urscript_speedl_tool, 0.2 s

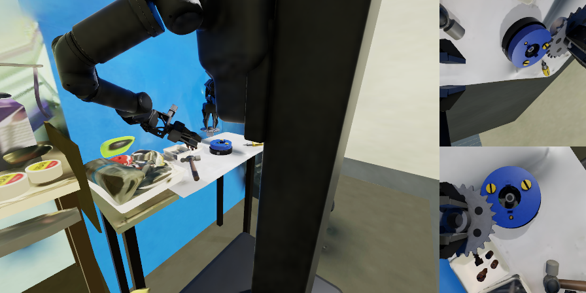R -50 268 1036, -5 100 -2, -95 -6 -32, 34. L -104 286 835, 85 50 17, 51 -71 -48, 29. Camera 393, 0 35 94, 100 0 0

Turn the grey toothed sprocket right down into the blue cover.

speedl(in_tool([0.122, -0.063, 0.017, 0.07, 0.01, 0.42]), a=5) # right
rq_move(255) # right
speedl(in_tool([0.000, 0.000, 0.000, 0.00, 0.00, 0.00]), a=5) # left
rq_move(185) # left
